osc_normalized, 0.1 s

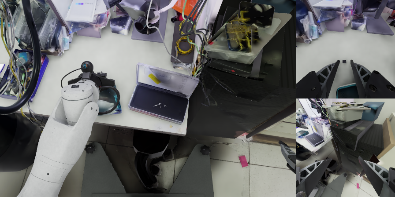R 253 -405 140, 75 31 -58, 37 -93 -2, 82. L 502 189 33, 71 2 -71, 3 -100 0, 36. Camera 113 0 800, 36 0 -93, 1 -100 0

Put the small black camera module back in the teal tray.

[0.000, 0.000, 0.000, 0.000, 0.000, 0.000, -1.00, 0.015, -0.002, -0.034, 0.000, 0.000, 0.000, 0.49]
